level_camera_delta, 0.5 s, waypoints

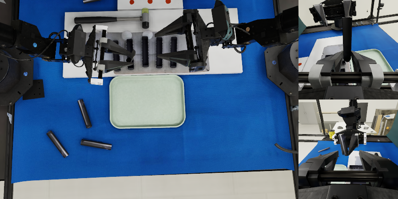R 33 705 275, -99 1 -11, -11 1 99, 50. L -59 760 255, 98 17 -6, -7 9 -99, 16. Camera 925, 0 98 19, 100 0 0

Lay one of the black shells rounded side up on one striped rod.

R473505494501499501501 L535494514488497483484
